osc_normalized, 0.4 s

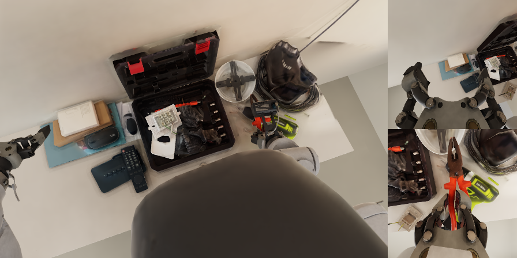R 307 -258 109, 55 -7 -83, -17 -99 -3, 15. L 462 342 343, 79 -23 -57, -28 -96 -1, 121. Camera 170 12 1007, 23 -8 -97, -33 -94 0

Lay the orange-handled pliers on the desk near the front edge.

[-0.072, -0.273, -0.009, 0.015, -0.016, -0.112, 1.00, 0.000, 0.000, 0.000, 0.000, 0.000, 0.000, -1.00]
